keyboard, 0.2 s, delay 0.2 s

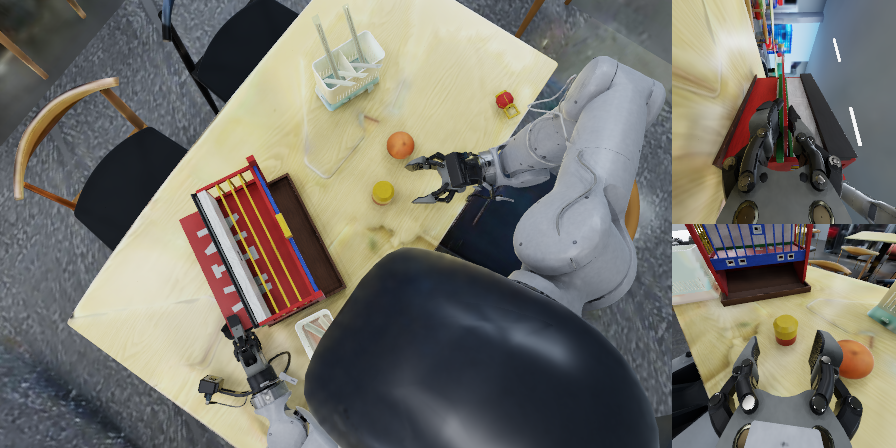R 163 1110 273, -97 16 -17, -18 0 98, 73. L -207 1080 -18, -47 -2 88, 1 -100 -1, 5. Camera 1179, 0 99 16, 100 0 0

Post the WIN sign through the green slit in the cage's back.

L> a2 r1 x5
